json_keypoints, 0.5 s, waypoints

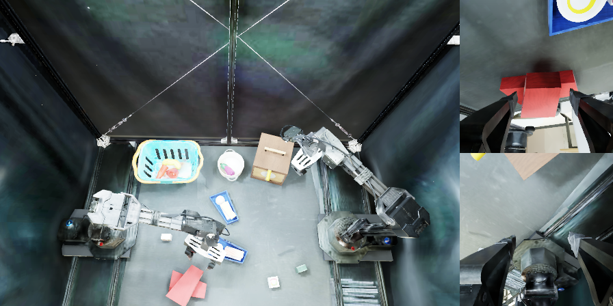R 208 -282 253, -2 -3 -100, 67 -75 1, 61. L -116 104 79, -36 19 -92, -45 -89 -1, 62. Camera -222 7 1252, 43 -1 -90, 1 -100 2
{"right": {"points": [211.2, -278.4, 372.6, 181.3, -251.5, 252.5, 235.4, -312.3, 252.9]}, "left": {"points": [-73.3, 82.1, 188.7, -134.4, 67.9, 78.5, -97.6, 140.7, 79.0]}}

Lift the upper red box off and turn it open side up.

{"right": {"points": [211.3, -278.4, 372.4, 181.2, -251.4, 252.2, 235.5, -312.5, 252.7]}, "left": {"points": [-71.7, 84.3, 156.7, -132.8, 70.3, 46.5, -96.1, 143.4, 47.2]}}
